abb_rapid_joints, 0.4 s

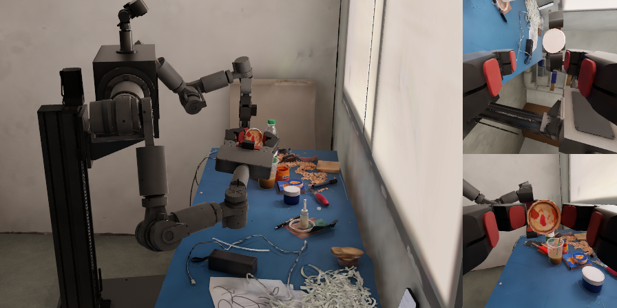R joints -88 67 68 -99 116 50 -83, 417 60 281, 28 96 8, 95 -27 -14, 31. L joints -128 -70 94 -68 -99 107 -15, 406 160 259, -18 -96 -24, -6 -23 97, 106. Camera 76 -1767 884, 13 93 -34, 99 -14 0
T_ROB_R: MoveAbsJ [-87.7,67.0,67.6,-99.5,116.2,49.6,-83.4], vmax, fine, tool0;
T_ROB_R: g_MoveTo 31.2;
T_ROB_L: MoveAbsJ [-128.4,-69.9,94.0,-67.8,-99.0,107.3,-14.8], vmax, fine, tool0;
T_ROB_L: g_MoveTo 106.0;

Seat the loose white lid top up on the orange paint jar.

T_ROB_R: MoveAbsJ [-88.9,68.7,68.1,-98.1,117.9,50.7,-86.2], vmax, fine, tool0;
T_ROB_R: g_MoveTo 21.6;
T_ROB_L: MoveAbsJ [-114.5,-77.8,85.5,-64.5,-105.6,99.6,-12.9], vmax, fine, tool0;
T_ROB_L: g_MoveTo 105.7;
